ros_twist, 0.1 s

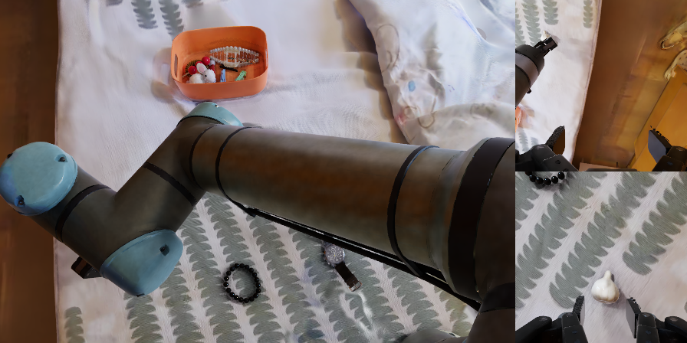R 387 143 73, -1 0 -100, -52 86 1, 47. L 375 321 430, 48 1 -88, 1 100 2, 88. Camera 144 3 760, 39 -17 -91, -39 -92 0

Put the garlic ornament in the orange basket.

right_twist: {linear: {x: -0.010, y: -0.005, z: -0.015}, angular: {x: 0.01, y: -0.02, z: 0.04}}
right_gripper: {position: 0.052}
left_twist: {linear: {x: 0.000, y: 0.000, z: 0.000}, angular: {x: 0.00, y: 0.00, z: 0.00}}
left_gripper: {position: 0.088}
